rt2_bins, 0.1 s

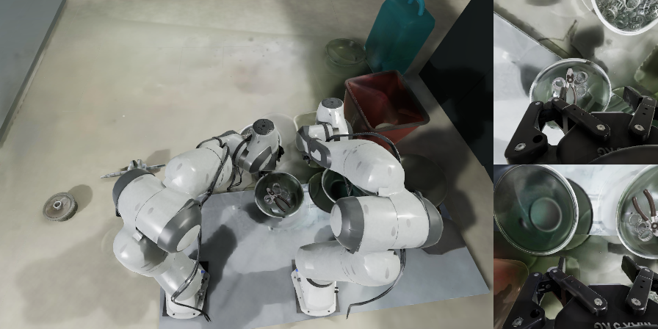R 434 -306 209, -7 -9 -99, -13 99 -8, 88. L 409 -95 200, 11 -15 -98, 66 -73 19, 88. Camera -157 24 1217, 50 -1 -87, -2 -100 0

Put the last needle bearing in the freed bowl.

0 128 128 128 128 128 128 0 129 129 131 128 128 128 1
